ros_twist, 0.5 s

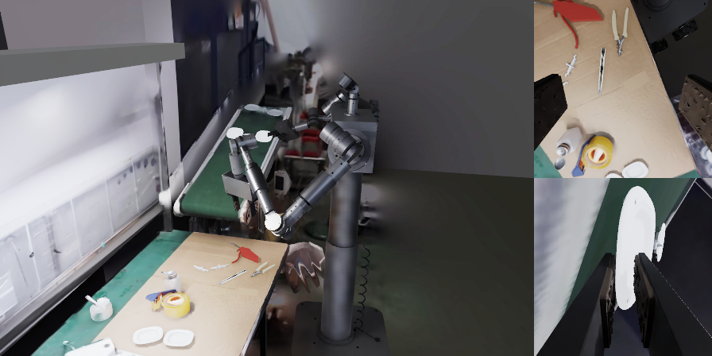R 388 -635 449, 89 -30 -35, 46 59 66, 11. L 380 275 356, -11 -18 -98, -85 53 0, 78. Camera 88 1769 1053, 13 -93 -34, -99 -13 0

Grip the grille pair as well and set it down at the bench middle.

right_twist: {linear: {x: 0.003, y: 0.015, z: 0.029}, angular: {x: -0.01, y: -0.01, z: 0.01}}
right_gripper: {position: 0.006}
left_twist: {linear: {x: 0.000, y: 0.000, z: 0.000}, angular: {x: 0.00, y: 0.00, z: 0.00}}
left_gripper: {position: 0.078}
